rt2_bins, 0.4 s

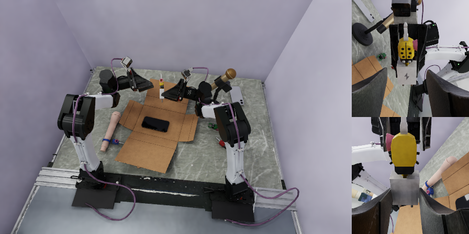R 387 41 216, 12 98 14, 50 6 -87, 36. L 421 110 242, 34 -94 10, -49 -8 87, 54. Camera -173 -46 924, 53 2 -85, 8 -100 2

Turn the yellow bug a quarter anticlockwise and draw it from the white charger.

0 128 128 128 128 128 128 255 133 111 130 123 128 135 99
